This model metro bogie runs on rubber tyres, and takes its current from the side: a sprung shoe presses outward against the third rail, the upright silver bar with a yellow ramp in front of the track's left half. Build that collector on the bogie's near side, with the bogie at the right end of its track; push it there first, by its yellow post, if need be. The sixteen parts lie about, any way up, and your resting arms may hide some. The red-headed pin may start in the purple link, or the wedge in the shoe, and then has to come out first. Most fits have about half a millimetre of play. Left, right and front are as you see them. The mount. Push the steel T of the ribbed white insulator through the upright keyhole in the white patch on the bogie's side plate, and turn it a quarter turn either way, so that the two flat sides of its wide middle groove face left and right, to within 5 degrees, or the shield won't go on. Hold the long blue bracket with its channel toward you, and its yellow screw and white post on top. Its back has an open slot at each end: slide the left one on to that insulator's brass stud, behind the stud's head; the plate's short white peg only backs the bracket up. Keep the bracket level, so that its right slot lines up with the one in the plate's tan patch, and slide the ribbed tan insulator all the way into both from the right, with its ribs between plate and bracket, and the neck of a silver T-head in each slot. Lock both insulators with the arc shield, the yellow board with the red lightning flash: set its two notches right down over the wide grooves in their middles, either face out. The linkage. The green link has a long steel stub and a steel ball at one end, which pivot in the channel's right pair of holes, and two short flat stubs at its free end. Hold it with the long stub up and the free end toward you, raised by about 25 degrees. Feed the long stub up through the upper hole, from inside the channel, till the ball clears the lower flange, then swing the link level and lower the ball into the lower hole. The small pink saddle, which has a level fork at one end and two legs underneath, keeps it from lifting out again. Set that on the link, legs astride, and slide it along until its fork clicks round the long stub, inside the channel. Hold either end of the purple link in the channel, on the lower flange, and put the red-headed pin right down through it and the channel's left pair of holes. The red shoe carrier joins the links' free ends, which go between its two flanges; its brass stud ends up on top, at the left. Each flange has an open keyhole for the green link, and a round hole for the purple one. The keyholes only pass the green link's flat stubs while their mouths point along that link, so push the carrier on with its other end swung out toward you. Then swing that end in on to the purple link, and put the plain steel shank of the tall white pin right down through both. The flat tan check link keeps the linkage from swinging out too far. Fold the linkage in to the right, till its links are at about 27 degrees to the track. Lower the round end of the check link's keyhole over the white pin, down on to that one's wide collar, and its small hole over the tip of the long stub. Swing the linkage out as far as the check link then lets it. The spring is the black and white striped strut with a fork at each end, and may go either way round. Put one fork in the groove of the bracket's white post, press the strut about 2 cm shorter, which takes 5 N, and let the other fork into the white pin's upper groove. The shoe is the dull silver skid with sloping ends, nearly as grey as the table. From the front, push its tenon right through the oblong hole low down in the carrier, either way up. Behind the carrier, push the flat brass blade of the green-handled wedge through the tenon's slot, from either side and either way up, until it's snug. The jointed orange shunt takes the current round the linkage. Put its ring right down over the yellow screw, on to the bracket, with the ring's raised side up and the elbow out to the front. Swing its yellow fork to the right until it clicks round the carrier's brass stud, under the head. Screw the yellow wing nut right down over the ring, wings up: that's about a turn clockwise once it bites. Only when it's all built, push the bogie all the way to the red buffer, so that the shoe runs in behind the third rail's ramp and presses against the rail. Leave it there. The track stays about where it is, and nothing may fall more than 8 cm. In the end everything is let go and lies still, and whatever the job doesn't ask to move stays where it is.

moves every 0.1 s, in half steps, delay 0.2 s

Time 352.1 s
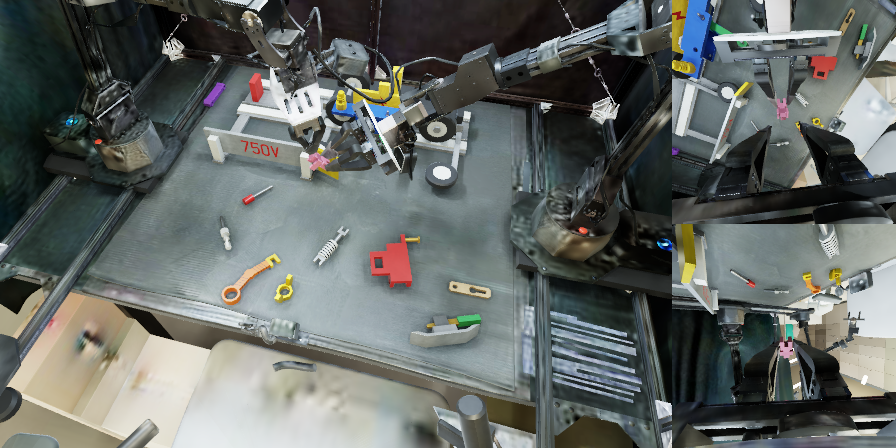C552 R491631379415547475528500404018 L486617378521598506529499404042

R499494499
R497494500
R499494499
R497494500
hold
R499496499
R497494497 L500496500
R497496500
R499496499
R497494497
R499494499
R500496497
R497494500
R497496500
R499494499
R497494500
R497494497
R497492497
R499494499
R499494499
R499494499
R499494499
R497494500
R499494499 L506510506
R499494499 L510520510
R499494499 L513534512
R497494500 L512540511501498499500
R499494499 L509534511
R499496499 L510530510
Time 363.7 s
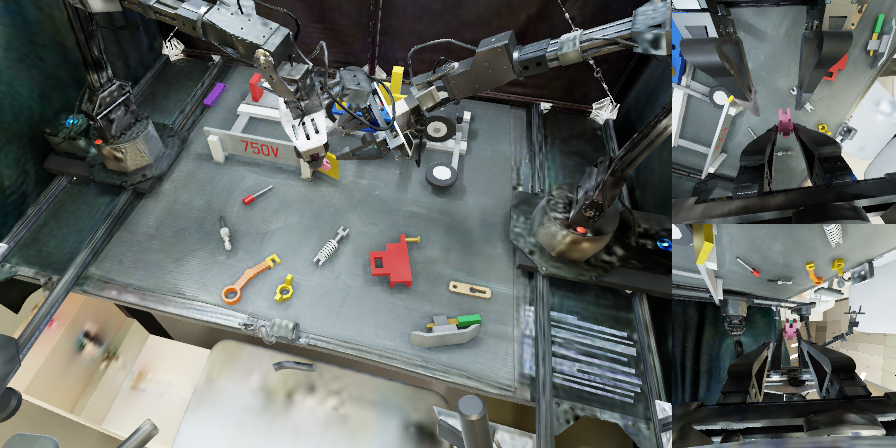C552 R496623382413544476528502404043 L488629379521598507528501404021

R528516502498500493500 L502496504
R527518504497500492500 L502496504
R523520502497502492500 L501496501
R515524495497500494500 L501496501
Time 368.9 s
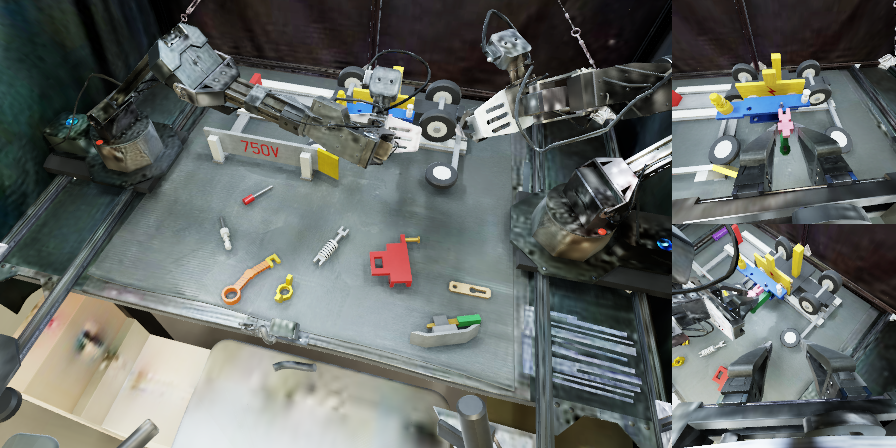C552 R555621395462571559586503552043 L521641415522549584597499476021

R497510503506498494500 L496504504
R497512503506498494500 L499498504
R497512503504498496500 L497500506
R497512503504498496500 L497500506
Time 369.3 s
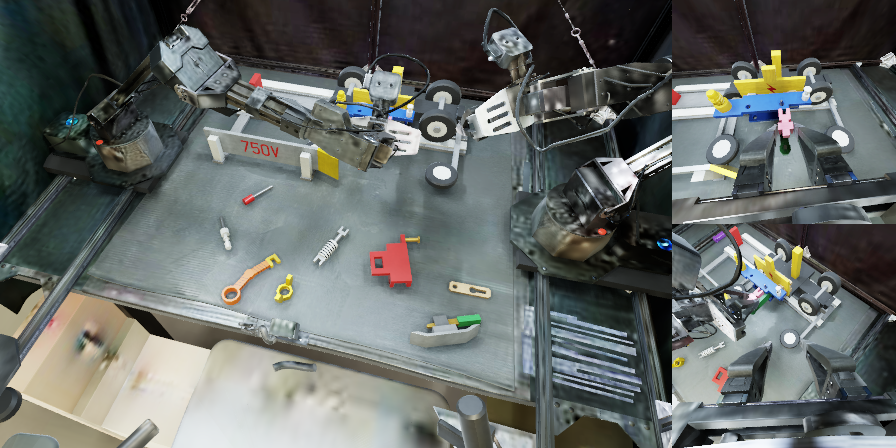C552 R555621395462571560586503551043 L521642415521549585597499476021

R497512503506500494500 L499496507
R497514503506500494500 L499498504
R497514503504498493500 L499498504
R499514504504498493500 L499498504
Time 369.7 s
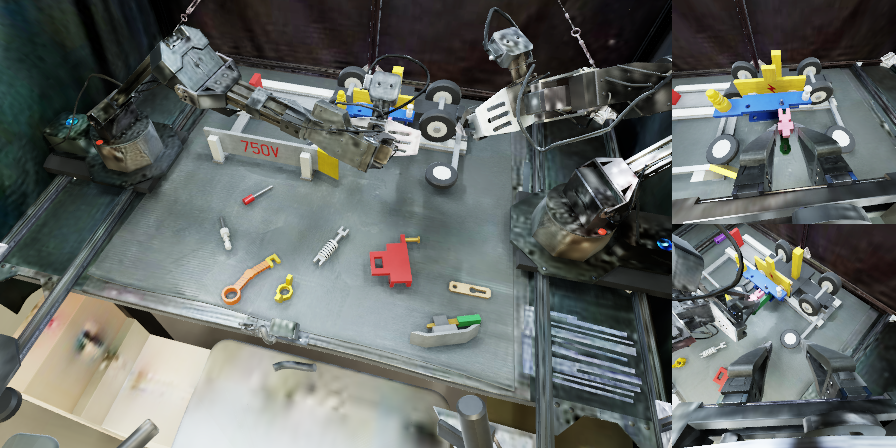C552 R555621395462570560586503551043 L520642415521549585597499476021

R499512504506498494500 L499496507
R499512504506500494500 L497496506
R499514504504500493500 L499496504
R499514504504500493500 L500498503
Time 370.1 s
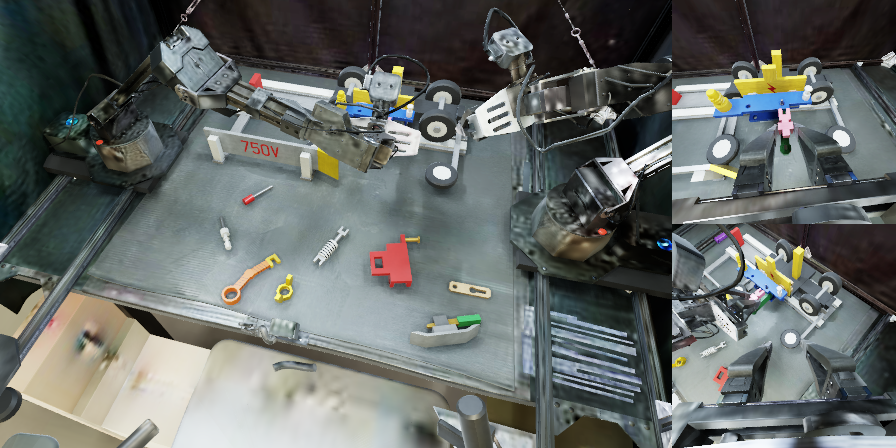C552 R555621395461571559586503552043 L520642415521548585597499476021

R499514504504500493500 L499496504
R499512504506498494500 L499502501504500501490
R497514503506498494500 L497506500
R499514504504500493500 L497510497506500500490
R499514504504500493500 L497506497
R499514504504500493500 L497506497
R497512503506498494500 L499502499
R499512504506498494500 L499500501
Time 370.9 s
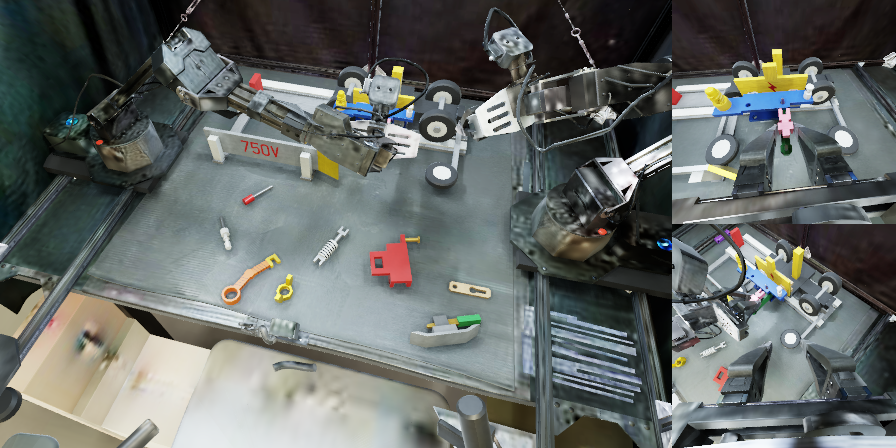C552 R555621395461571559586503552043 L520643416521547586597500477021

R499514504504498493500
R499514504504500493500
R499514504504500493500
R499512504506500494500
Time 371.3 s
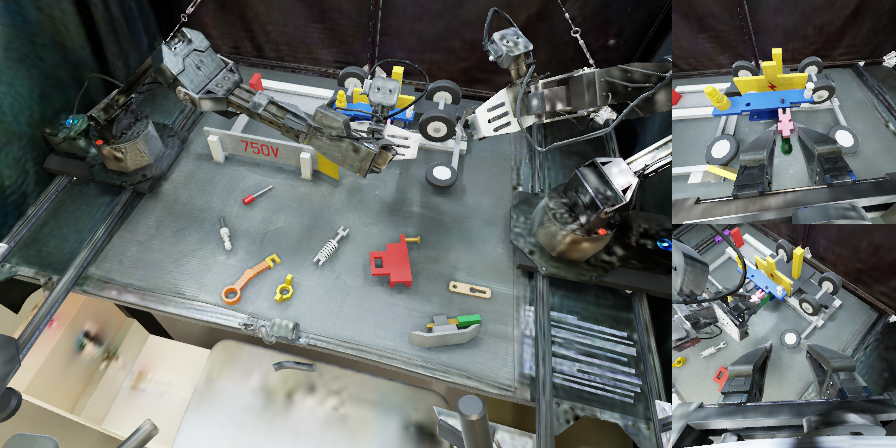C552 R555621395461571559585503552043 L520644416521547586597500477021

R499512504506500494500 L500498503
R497514503506500494500
R497514503504498493500
R497514503504498493500
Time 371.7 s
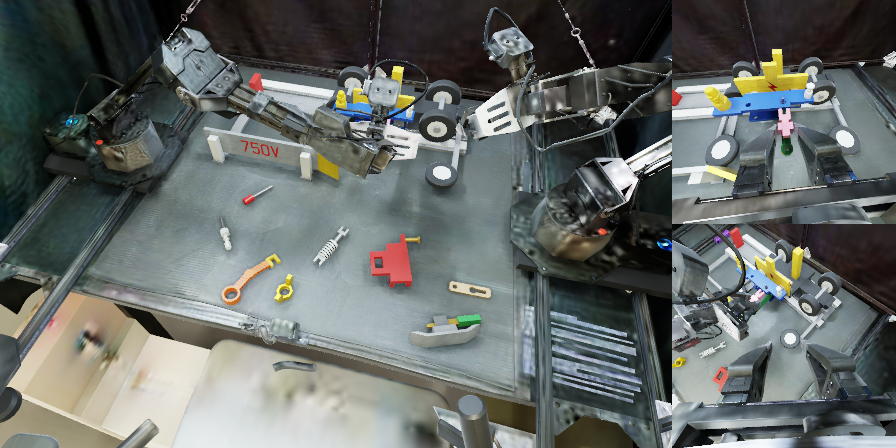C552 R555621395462570560586503551043 L520644416521546586597500477021

R499514504504498493500
R497514503506498494500
R497514503506500494500
R496512504506500494500
